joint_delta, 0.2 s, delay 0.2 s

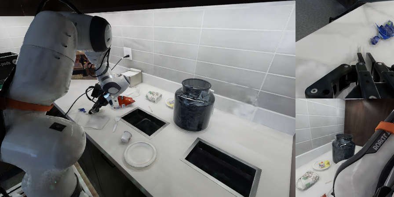R joints 33 38 10 -111 55 124 35, 309 496 20, -58 49 -65, 61 79 5, 11. Camera 25 -359 570, 60 63 -49, 72 -70 -1

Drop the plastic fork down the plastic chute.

R494455488471474486491489
